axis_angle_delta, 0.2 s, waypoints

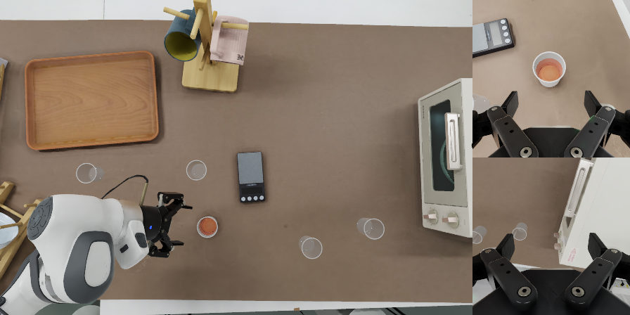R 502 -452 373, -8 -5 -100, 22 -98 3, 87. L 335 108 88, -14 -55 -82, -97 23 1, 87. Camera 434 -16 865, 9 0 -100, 0 -100 0

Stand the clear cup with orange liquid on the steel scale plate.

left position: 0.2 -0.5 -0.3; rotation: -0.75 -0.65 0.08 0.9; gripper: 8.8
